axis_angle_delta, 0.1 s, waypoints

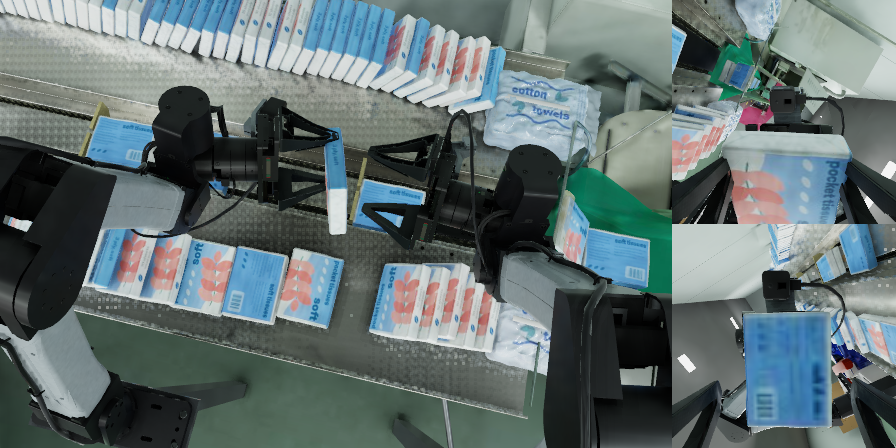R 355 -21 266, 9 99 -10, -43 -5 -90, 97. L 375 51 249, 26 -96 -13, 45 1 89, 78. Camera 119 -24 901, 26 6 -96, 23 -97 0

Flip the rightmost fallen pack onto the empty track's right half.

right position: -0.3 -0.1 -0.4; rotation: -0.74 0.64 0.20 0.3; gripper: 9.8
left position: -0.2 0.0 -0.4; rotation: 0.49 0.21 -0.85 1.3; gripper: 6.7
